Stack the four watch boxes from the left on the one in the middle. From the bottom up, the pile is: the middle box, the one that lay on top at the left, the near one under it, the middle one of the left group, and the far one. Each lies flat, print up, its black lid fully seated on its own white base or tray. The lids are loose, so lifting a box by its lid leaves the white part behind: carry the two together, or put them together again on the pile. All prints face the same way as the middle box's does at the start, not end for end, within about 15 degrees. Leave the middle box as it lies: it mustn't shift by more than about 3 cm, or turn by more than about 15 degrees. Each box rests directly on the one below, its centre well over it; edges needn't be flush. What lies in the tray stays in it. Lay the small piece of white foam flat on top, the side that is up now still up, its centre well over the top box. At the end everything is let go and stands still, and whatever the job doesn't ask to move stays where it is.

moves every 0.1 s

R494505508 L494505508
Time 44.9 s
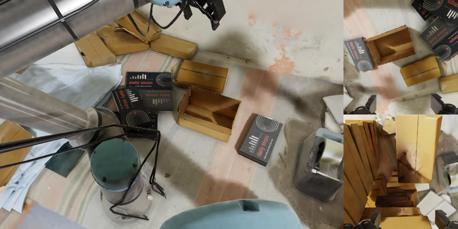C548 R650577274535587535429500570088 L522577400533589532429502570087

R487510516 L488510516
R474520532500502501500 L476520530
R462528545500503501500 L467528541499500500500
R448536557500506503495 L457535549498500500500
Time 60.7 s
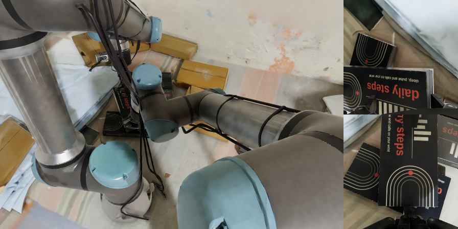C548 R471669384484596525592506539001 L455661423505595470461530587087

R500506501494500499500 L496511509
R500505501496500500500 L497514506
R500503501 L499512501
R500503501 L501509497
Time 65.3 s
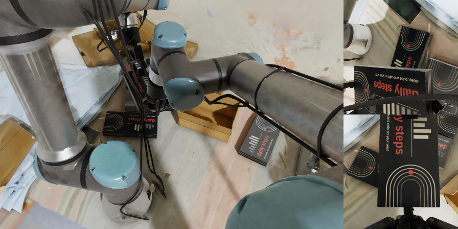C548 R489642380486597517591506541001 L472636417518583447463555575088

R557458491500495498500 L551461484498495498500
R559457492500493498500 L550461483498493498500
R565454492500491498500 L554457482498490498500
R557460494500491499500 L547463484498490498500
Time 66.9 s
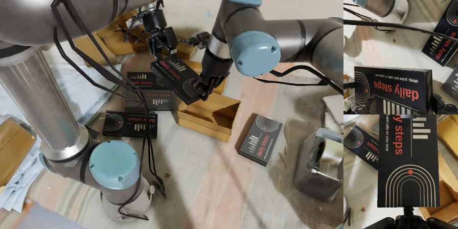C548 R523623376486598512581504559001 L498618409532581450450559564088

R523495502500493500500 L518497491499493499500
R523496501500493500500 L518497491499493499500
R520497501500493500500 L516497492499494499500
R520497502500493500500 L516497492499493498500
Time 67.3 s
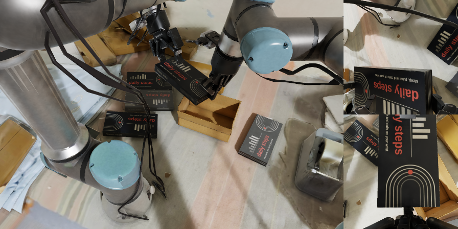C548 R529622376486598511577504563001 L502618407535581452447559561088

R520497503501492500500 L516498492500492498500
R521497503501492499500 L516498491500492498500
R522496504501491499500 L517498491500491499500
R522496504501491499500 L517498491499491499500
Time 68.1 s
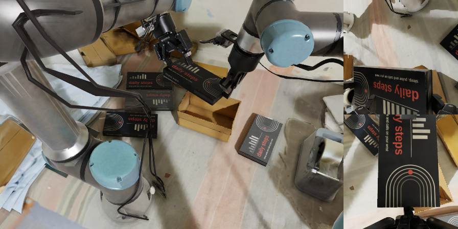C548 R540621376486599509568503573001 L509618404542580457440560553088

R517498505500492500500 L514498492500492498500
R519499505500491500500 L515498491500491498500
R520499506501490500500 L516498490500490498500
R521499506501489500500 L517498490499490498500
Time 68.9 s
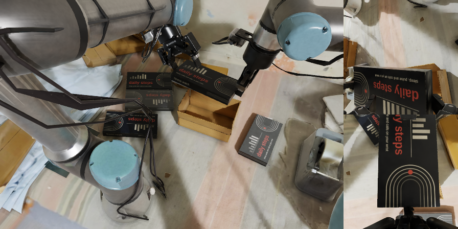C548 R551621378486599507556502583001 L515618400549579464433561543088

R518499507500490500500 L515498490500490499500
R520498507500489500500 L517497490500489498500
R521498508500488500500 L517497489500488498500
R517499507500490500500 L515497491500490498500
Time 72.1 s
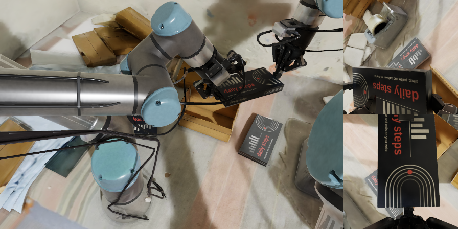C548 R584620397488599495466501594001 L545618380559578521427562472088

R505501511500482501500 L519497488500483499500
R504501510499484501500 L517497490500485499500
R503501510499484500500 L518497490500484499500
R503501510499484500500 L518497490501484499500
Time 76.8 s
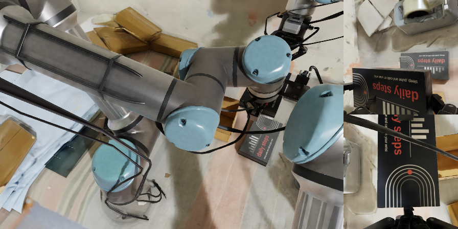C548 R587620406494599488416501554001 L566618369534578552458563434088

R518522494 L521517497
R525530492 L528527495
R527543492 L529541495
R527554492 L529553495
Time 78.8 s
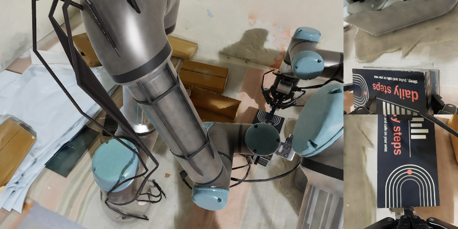C548 R600671404494599489416501554001 L578670367534578552458563434088

R499504498
R498504498
R498504498
R498503498
R499503498 L499498498
R499503499 L498498496
R500502501 L497497493
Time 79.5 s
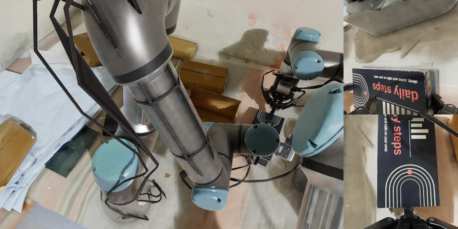C548 R600671404494599488416501554001 L578670367534578552458563434088

R502501503 L496496491
R503494505 L496491491
R503488506 L495486491
R503476505 L496474493
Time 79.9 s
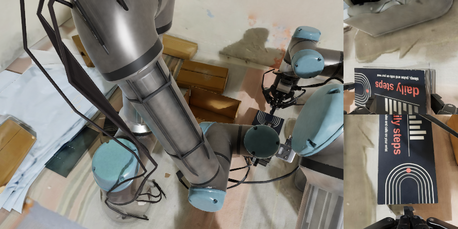C548 R600670405494599488416501554001 L577668365535578552459563434087

R503465505 L497463495
R501451504500501500500 L496449498500501500500
R500439503501502500500 L495438500500502500500
R495425504502508500500 L483425508499508502500
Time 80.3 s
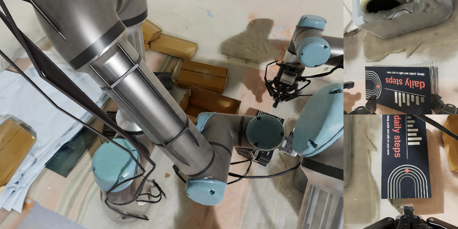C548 R600662405494599488416501554001 L576660364535578552458563434087

R489416504502513500500 L471415515498513503500
R481416504503521500500 L453415525496520505500
R473419503504526500500 L439418533495525506500
R463429501504531499500 L426428539495530508500
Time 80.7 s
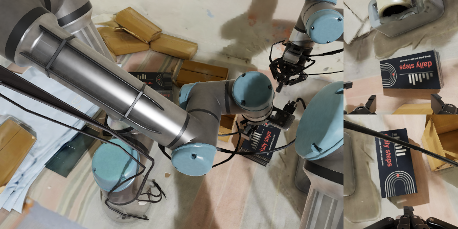C548 R597641406492599491425500566001 L567638370538581545446559440087

R456438500505534499500 L417436543495534508500
R447449497505536498500 L410446546495536509500
R441457495505538498500 L405453547496538510500
R432466492505538497500 L401461546496538510500
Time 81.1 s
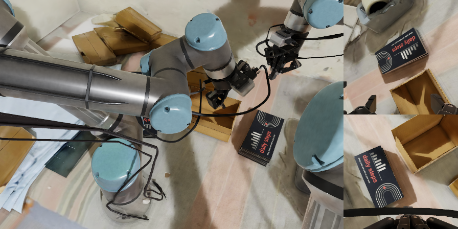C548 R585628406492600497448498585001 L546625381541586529426550456087

R425473490505538497500 L399466546497538511500
R416480488505537496500 L396473543498537511500
R409485487505535496500 L393478542499535511500
R400492486505532496500 L389485537500532511500
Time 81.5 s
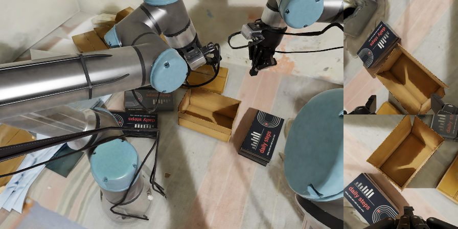C548 R566623404495600504476495597001 L522619393539591515411541479087

R394497486504528496500 L386491533501529511500
R390504487504522496500 L384498523501522510500
R387510489503516496500 L385504515501516509500
R386518490503510497500 L386513505501510507500
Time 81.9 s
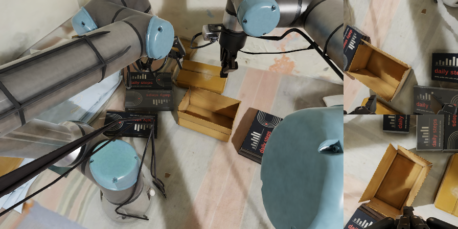C548 R543623402499600507495493600001 L497618399533594509406534497087

R386524490502506497500 L388520498501506505500
R389535488501503498500 L391530491500503503500
R391542486 L393539486
R400555483 L402554482
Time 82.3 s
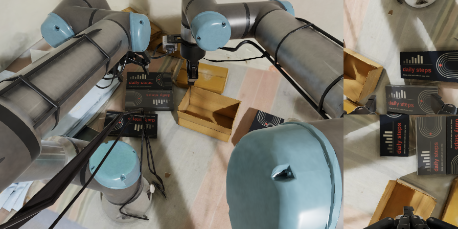C548 R513630399502600509500491600001 L467625399530595508404530502087

R408566481 L409565479
R428577481 L430575479
R446585482 L448581480
R467578486 L469575484
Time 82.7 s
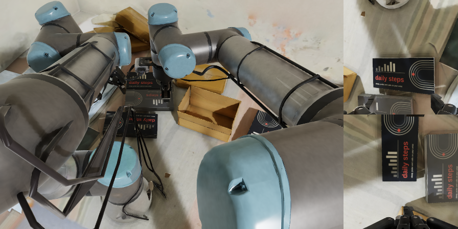C548 R494647395502600509500491600001 L449642395529595508404529502087

R483569489 L485566489
R493549493 L494547493
R498532496 L498529496
R499519497 L500516498
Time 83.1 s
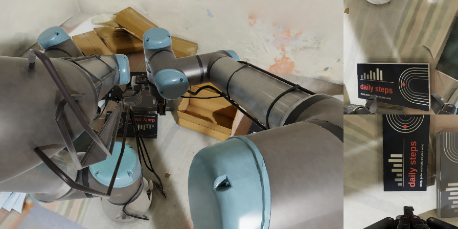C548 R491659393502600509500491600001 L446654393530595508404529502087

R500510498 L500507499
R499505499 L500503499
hold
hold
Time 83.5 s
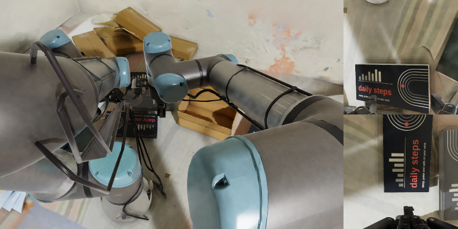C548 R491662393502600509500491600001 L446656393530595508404530502087

hold
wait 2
R500507502498500501500 L501506501500500501500
R499515504495499502500 L500513501499500503500
R498528505492498504500 L499522502497499504500
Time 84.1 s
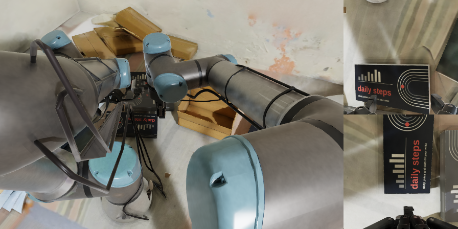C548 R491664393502600507499493600001 L446657393529595508404529502087

R498538505489498505500 L498530502496499506500
R497542505491498505500 L497534502497499505500
R496544504493499504500 L497536502498499504500
R497538503496499502500 L497533502
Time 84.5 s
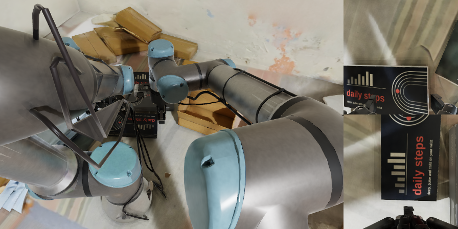C548 R490673394498600499498501600001 L445665393525597506403525500087

R497533503 L497529501
R496522503 L499520501
R496513502 L501513500
R494507501 L504508500
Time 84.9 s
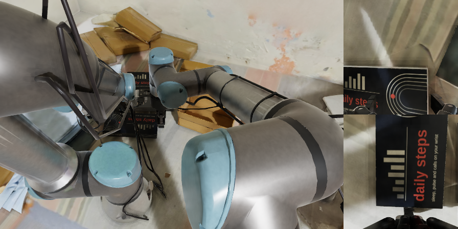C548 R489679395497600498498502600001 L445670394524597506403524500087

R493502500 L506505500
R494501501 L505503500
R496500501 L503501500
R497500500 L502501500
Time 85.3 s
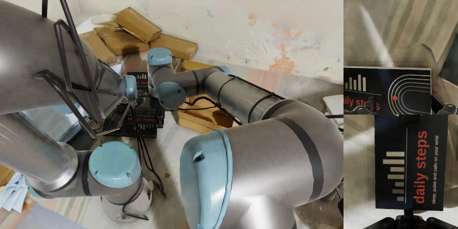C548 R488680395498600498498502600001 L446671394524597506403524500088

R497500500
R497500499
R497500499
R497500499
R497500499
R497500499 L502499500
R497500499 L502498500
R497500499 L502494500
R497500500 L502491500
R497500499 L503487500
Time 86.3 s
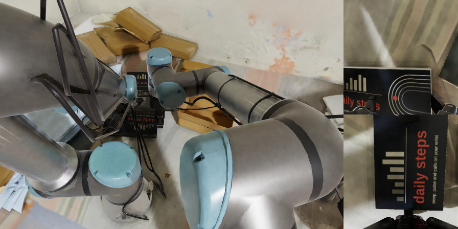C548 R488680395498600498498502600001 L446670393524597505403524500088

R497500499 L503483500
R497500499 L504481500
R497500500 L505480500
R499500500 L507481500
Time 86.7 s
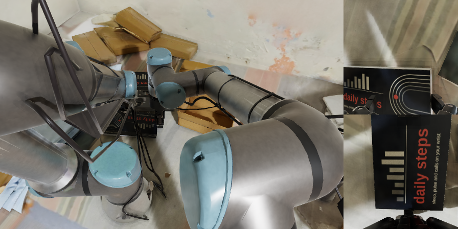C548 R488680395498600498498502600001 L447667393524597505403524500088

R501500500 L509483500
R503500500 L510488501
R505500500 L512492501
R504499499 L510496501
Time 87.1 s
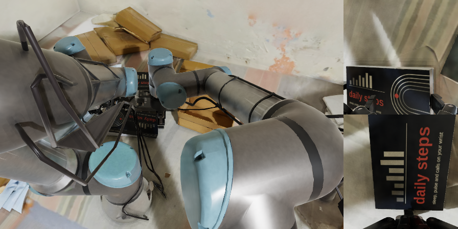C548 R489680395498600498498502600001 L449663393524597506403524500088

R503498500 L508499501
R501498499 L501499500
R500497500 L495499500
R499497500 L490502500
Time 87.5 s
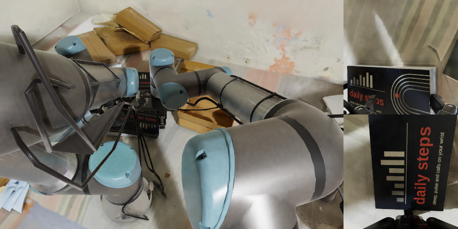C548 R490680395498600498498502600001 L449663393524597506403524500088

R499497500 L486506500
R500498500 L486513501
R500498500 L487518502
L491521502
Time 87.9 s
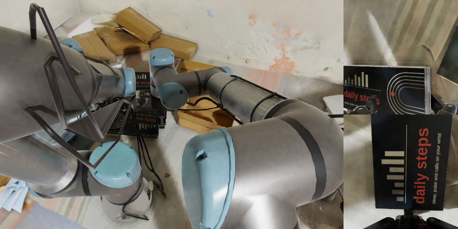C548 R490680395497600498498502600001 L446665393524597506403524500087

L494522501
L499518501
L503514500
L506509500
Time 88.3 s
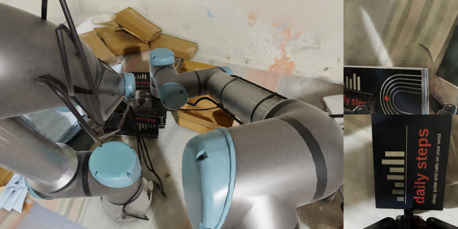C548 R490680395497600498497502600001 L445670394524597506403524500087

R499500500 L508506500
L508504500
R498501500 L508503501
R496500500 L506502500
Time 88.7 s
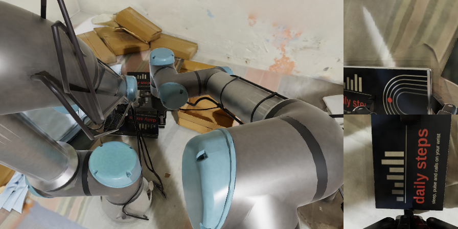C548 R490680395497600498497502600001 L447671394524597506403524500087

R494500500 L505501501
R494500500 L503499500500500495500
R495500500 L502497500500501491500
R495501500 L502494500500501485500
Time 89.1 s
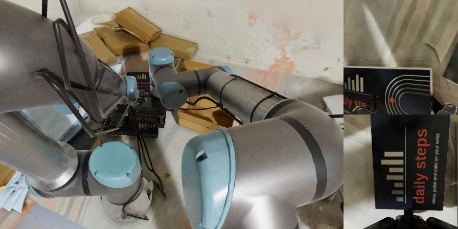C548 R490679395498600498498502600001 L448671394527596506404527500088

R495502499 L502493500500501481500
R495499499 L502491500500501484500
R496495499 L502491500500501489500
R497491499 L503489500500500493500
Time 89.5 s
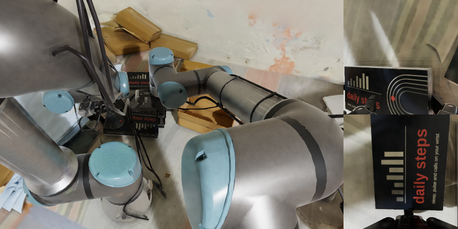C548 R490679395498600498498502600001 L448669393538592505408539501088

R497487499 L503487500500500496500
R497488499 L503489500
R497490500 L503492500
R497494500 L503494500
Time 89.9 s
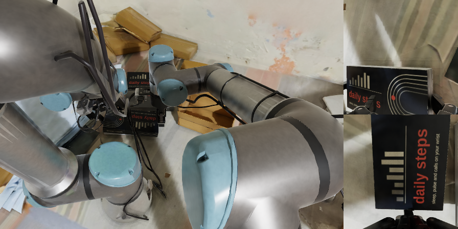C548 R490677395498600498498502600001 L448667393540591505408540501088

R496496500 L503497501
R496497500 L503498501
R496498500 L502498501
R496498500 L502498501
R496498500 L502498501
R497489500 L504490500
R499480499 L505481499
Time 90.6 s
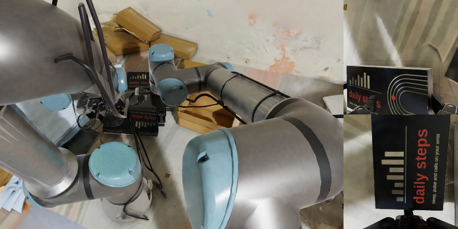C548 R490676395498600498498502600001 L448667393540591505409540501088

R499463499 L505463500
R499448500 L505449500
R498433500 L504433500
R498422500 L503421500
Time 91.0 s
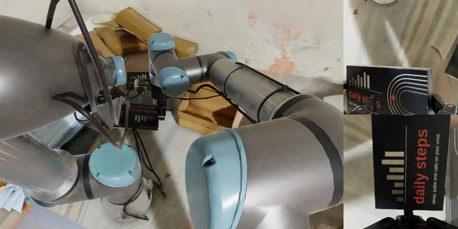C548 R490665394498600498498502600001 L448656393540591505409541501088

R508419494500503500500 L513420497500503499500
R519420488499505499500 L524422495499505498500
R522437484499507499500 L527439495499507498500
R522453483499508499500 L527456496499509497500
